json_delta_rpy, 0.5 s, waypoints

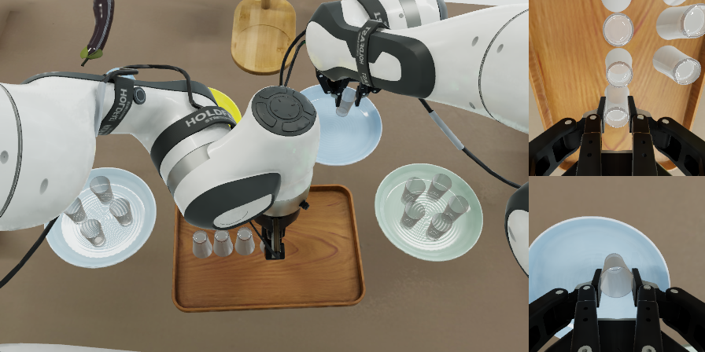R 600 -131 53, 0 0 -100, 9 -100 0, 33. L 319 -6 48, 0 0 -100, 99 10 0, 27. Camera -16 3 850, 49 1 -87, 6 -100 2

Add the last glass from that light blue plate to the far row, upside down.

{"right": {"position": {"x": -2.1, "y": -0.6, "z": 30.3}, "rotation": {"roll": 1.9, "pitch": 0.4, "yaw": 0.0}, "grip": 0.00}, "left": {"position": {"x": -0.6, "y": 0.8, "z": 5.5}, "rotation": {"roll": 0.2, "pitch": 0.0, "yaw": 0.0}, "grip": 0.58}}
